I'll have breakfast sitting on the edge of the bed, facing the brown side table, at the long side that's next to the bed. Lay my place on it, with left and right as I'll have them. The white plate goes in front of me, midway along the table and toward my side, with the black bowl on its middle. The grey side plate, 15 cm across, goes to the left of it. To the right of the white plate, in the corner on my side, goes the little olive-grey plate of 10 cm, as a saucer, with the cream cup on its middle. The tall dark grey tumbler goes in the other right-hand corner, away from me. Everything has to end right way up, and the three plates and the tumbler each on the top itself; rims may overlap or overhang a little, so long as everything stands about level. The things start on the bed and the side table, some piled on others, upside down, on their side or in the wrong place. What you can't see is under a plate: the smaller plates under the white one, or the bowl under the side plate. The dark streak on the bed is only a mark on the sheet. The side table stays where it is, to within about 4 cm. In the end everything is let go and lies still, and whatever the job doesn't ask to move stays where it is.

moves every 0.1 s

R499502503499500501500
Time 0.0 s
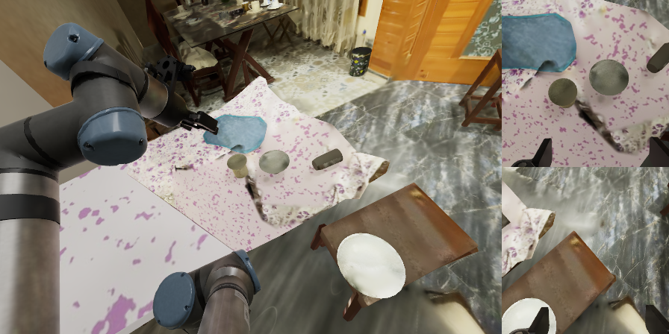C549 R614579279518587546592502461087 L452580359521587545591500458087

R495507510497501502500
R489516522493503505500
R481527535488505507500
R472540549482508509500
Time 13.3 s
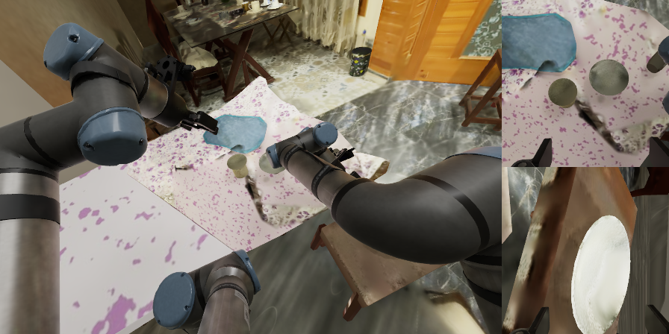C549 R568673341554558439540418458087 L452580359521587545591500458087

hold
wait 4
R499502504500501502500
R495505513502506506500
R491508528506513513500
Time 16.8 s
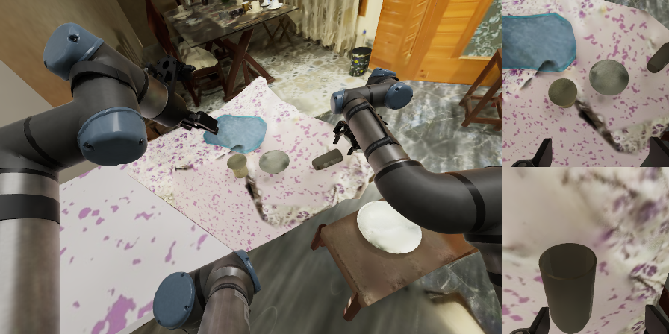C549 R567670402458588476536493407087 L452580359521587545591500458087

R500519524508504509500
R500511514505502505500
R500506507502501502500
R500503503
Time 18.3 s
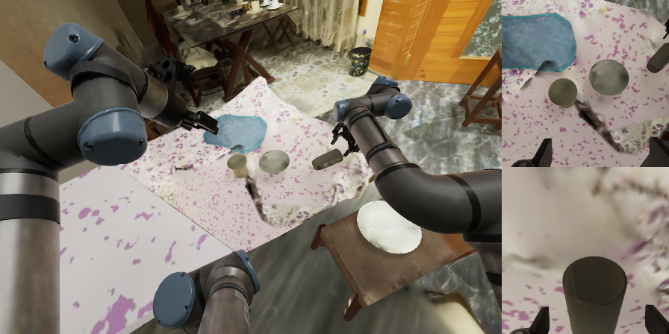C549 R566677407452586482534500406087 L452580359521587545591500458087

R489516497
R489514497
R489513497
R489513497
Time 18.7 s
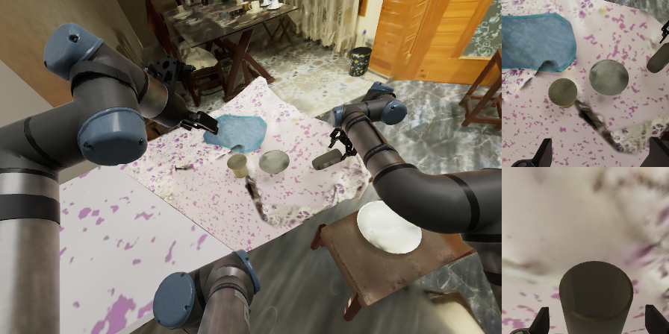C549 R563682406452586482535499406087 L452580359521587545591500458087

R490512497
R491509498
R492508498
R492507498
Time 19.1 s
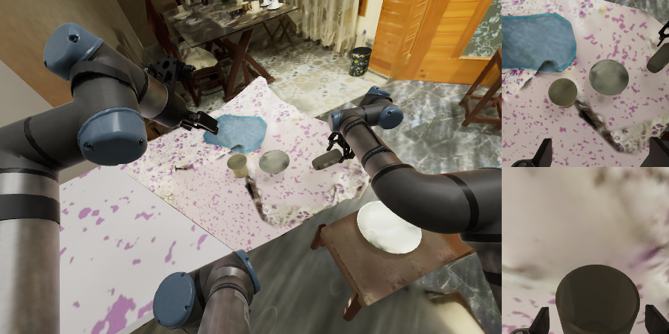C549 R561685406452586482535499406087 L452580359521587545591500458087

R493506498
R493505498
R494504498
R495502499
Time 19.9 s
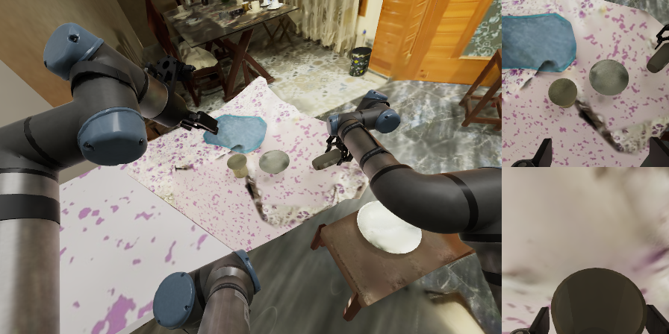C549 R560688405452586482534500406079 L452580359521587545591500458087

R498496500
R498496500500500500460
R499496501500499500460
R499494501500499500460
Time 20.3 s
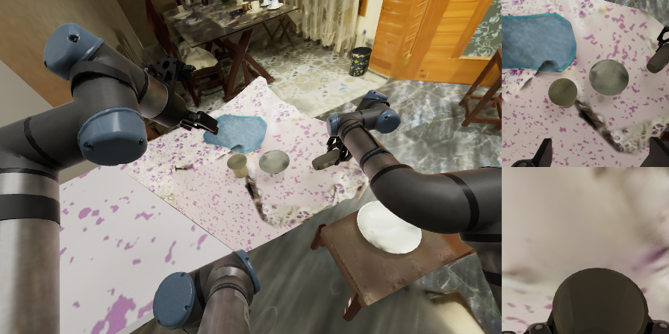C549 R560687405452586482534500406067 L452580359521587545591500458087

R499491501500499500460
R499488500
R499485500
R499484500
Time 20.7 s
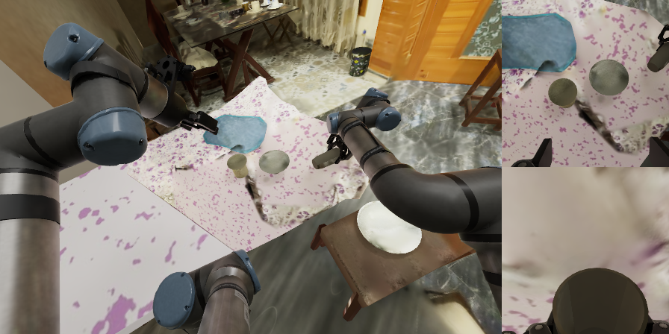C549 R560686405452586481535499406067 L452580359521587545591500458087

R499483500
R499485500
R499488501
R499491501
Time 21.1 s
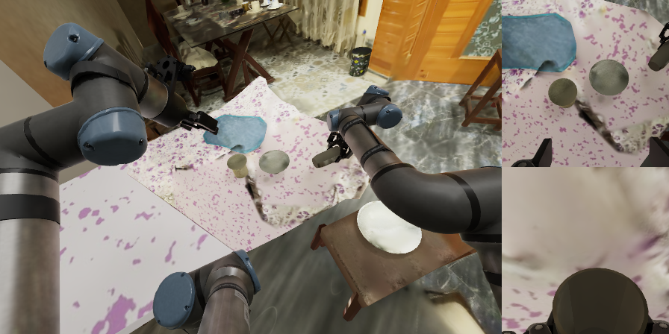C549 R560683405452586481535499406067 L452580359521587545591500458087

R499493501
R499494501
R499495501
R499496500
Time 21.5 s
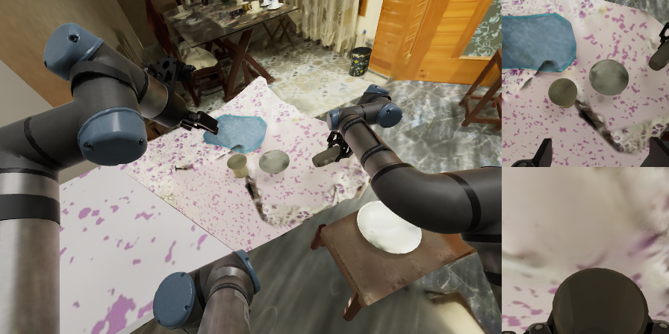C549 R560682405452586481535499406067 L452580359521587545591500458087

R499497500
R499498500
hold
hold
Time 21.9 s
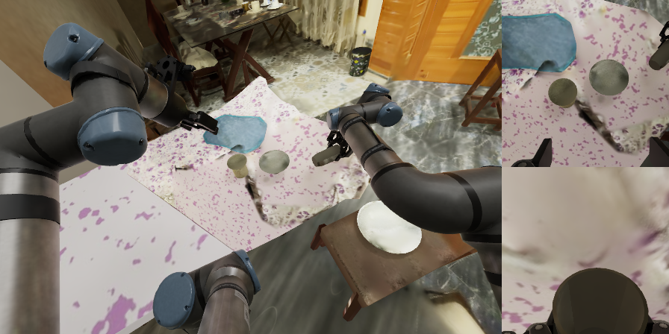C549 R559681405452586482535500406067 L452580359521587545591500458087

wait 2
R499501498
R497501494498502499490
R494500488495504497490
R490500481491507495490
R486499472487510493490
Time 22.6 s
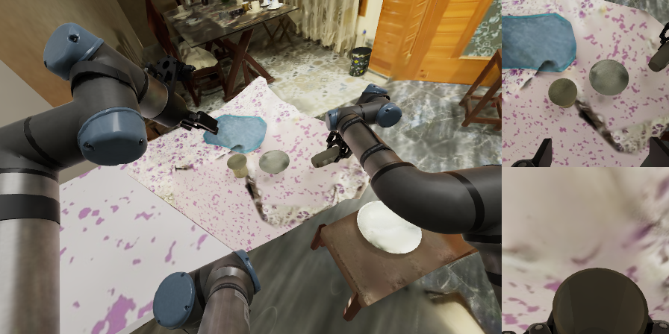C549 R558681403453586480532496406067 L452580359521587545591500458087

R483498462483512490490
R480497452479515487490
R478496443476517485490
R477495433474519482490
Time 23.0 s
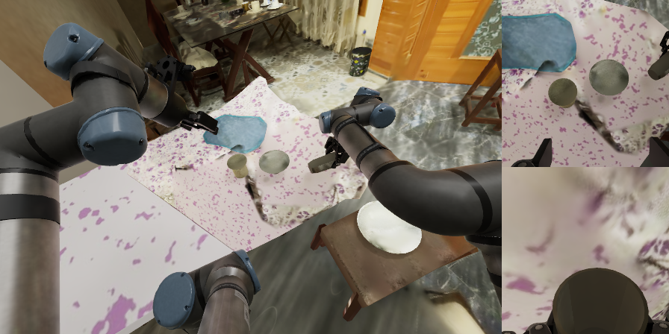C549 R553681392458586471520478405067 L452580359521587545591500458087

R477493425473520479490
R478491417472521475490
R480490409472522472490
R484488402472523469490
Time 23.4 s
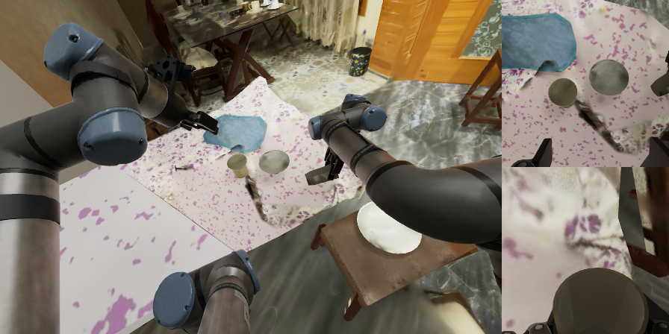C549 R547679373469585457497454411067 L452580359521587545591500458087

R488487396473523466490
R492485392474523463490
R497483389475522461490
R502482387477522459490
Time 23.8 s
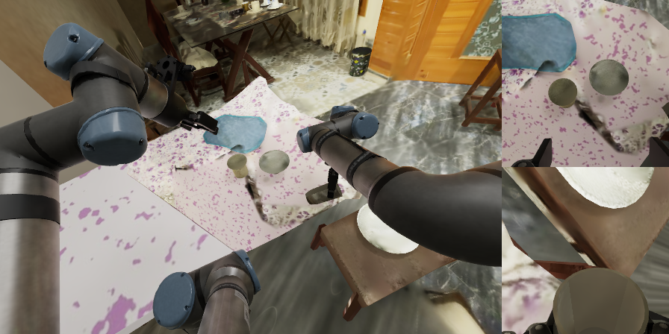C549 R545675348484580443466441427067 L452580359521587545591500458087

R507481386479520457490
R512480387482519457490
R517480389484517456490
R521480393487515457490
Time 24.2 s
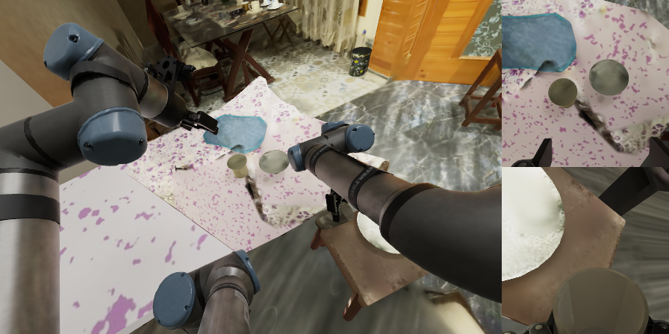C549 R546670321501573431435448444067 L452580359521587545591500458087

R524480398489513457490
R527481404492512459490
R528481411494510461490
R529483419495508464490
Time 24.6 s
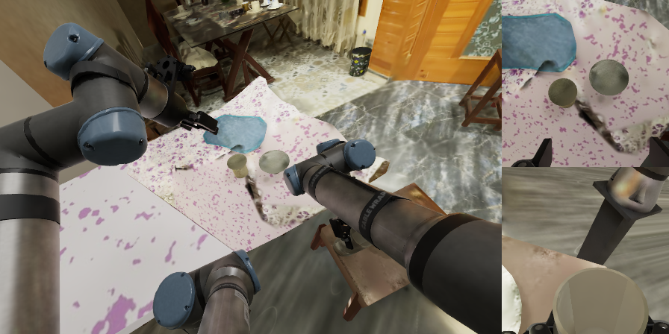C549 R552666297517564425416470456067 L452580359521587545591500458087

R528484428497507467490
R526486438498505471490
R523488448499504475490
R519491459499503480490
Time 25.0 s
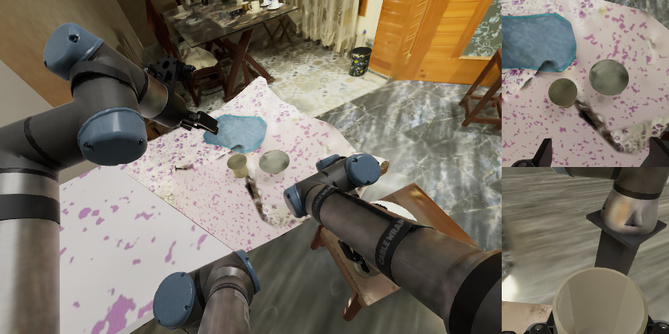C549 R558662282528556422409491460067 L452580359521587545591500458087

R514494471500502486490
R509496481500501491490
R505498489500501495490
R503499494
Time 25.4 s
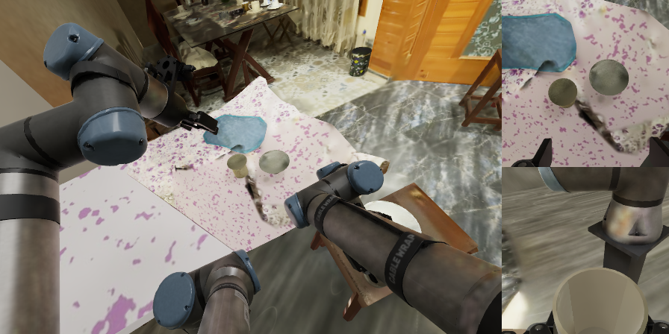C549 R561661276532554422408499461067 L452580359521587545591500458087

R502499497
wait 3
R500502499
R500504499
R500509500
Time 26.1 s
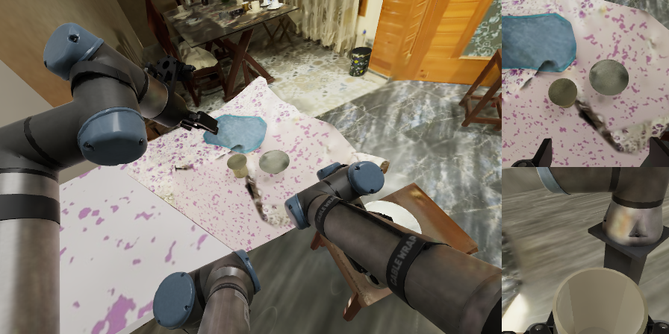C549 R561661276532553422408500462067 L452580359521587545591500458087

R500514500
R500518500
R500521500
R500521499
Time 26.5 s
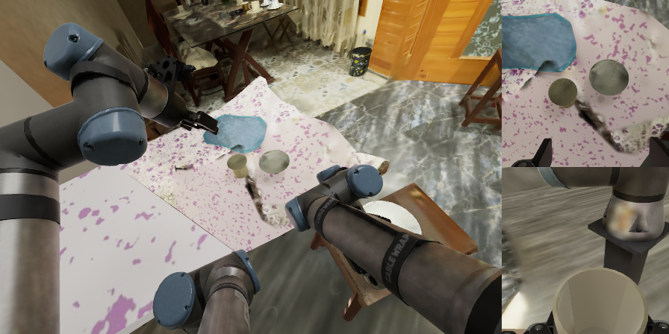C549 R561664276532553422408500462067 L452580359521587545591500458087

R500520499
R500517500
R500513500
R500509500
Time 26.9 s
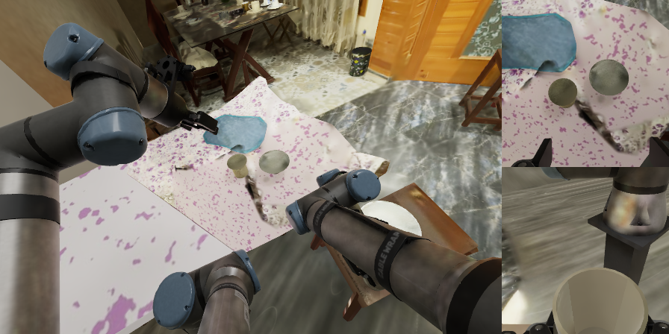C549 R561668276532553422408500462067 L452580359521587545591500458087

R500506500
R500504500500500500521
R500502500500500500521
R500502500500500500521
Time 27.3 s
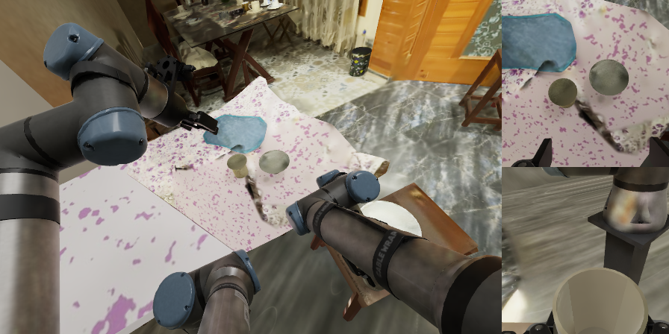C549 R561669276532553422408500462069 L452580359521587545591500458087

R500501500499500500521
R500500501499500500516
R499498503
R497495507
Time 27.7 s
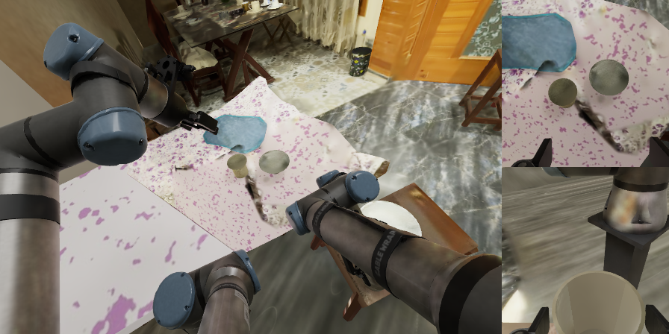C549 R561669276532553422408500462087 L452580359521587545591500458087

R495493510
R494491513
R493490515
R493489517
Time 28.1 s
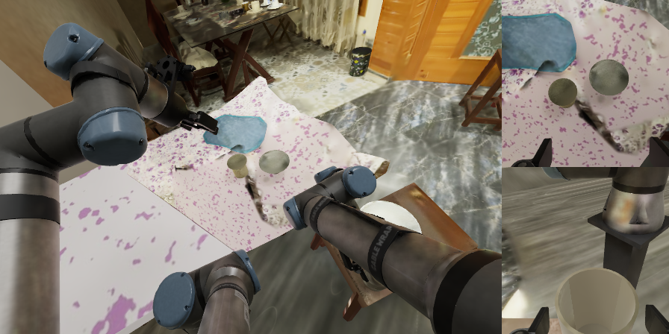C549 R560667278532553421408500462087 L452580359521587545591500458087

R493489517
R493489518
R493488518
R493488517
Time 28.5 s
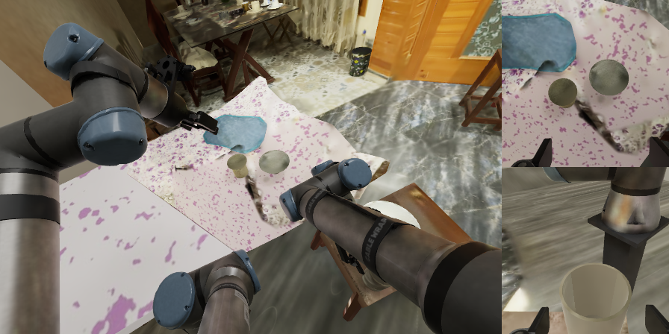C549 R558665282532553421408500462087 L452580359521587545591500458087

R494487515
R495485512
R496484509
R498485506
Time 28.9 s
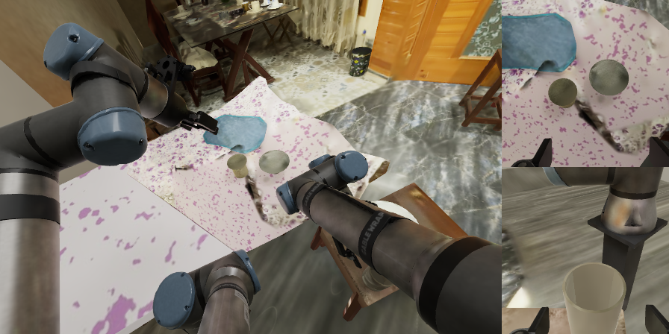C549 R557661286532553421408500462087 L452580359521587545591500458087

R499487503
R499490502
R500493501
R500496501
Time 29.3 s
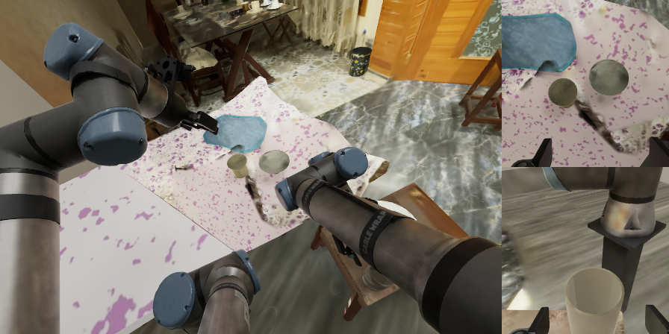C549 R557659286532552421408500462087 L452580359521587545591500458087

R500497501
R500498501
R500498501
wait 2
R503494503502501503500
R511482509506506510500
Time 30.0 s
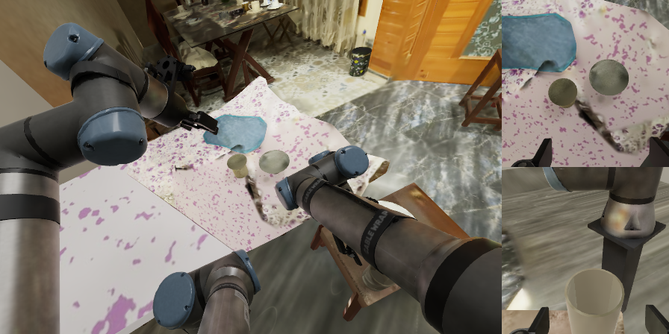C549 R557658286532553421407499462087 L452580359521587545591500458087

R525463516512511519500
R542440522519517530500
R560417524528520537500
R575397521537521541500
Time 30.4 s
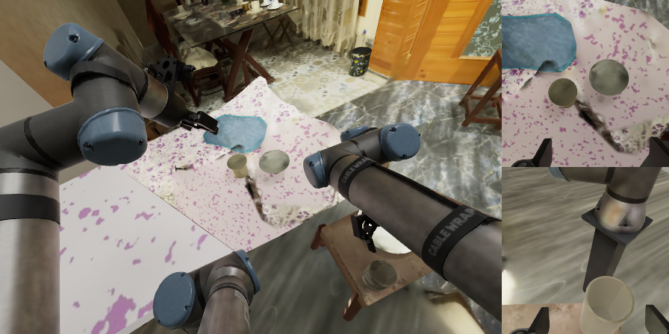C549 R566646291509568427405484472087 L452580359521587545591500458087

R562415514531516532500
R567407506536514529500
R567406497537512524500
R564408491537511520500
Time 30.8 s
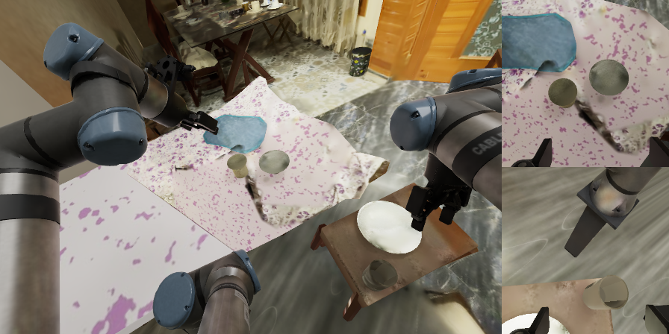C549 R582623293481585451409466477087 L452580359521587545591500458087

R553422488531508515500
R537446490522506509500
R522467493514503505500
R511483496507502502500
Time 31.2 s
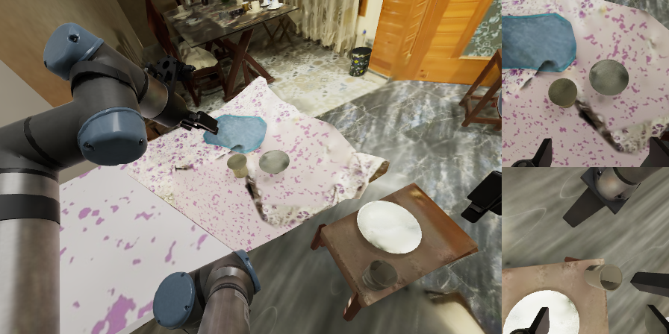C549 R592608290470591471411463475087 L452580359521587545591500458087

R505492498504501501500
R502497500
hold
hold
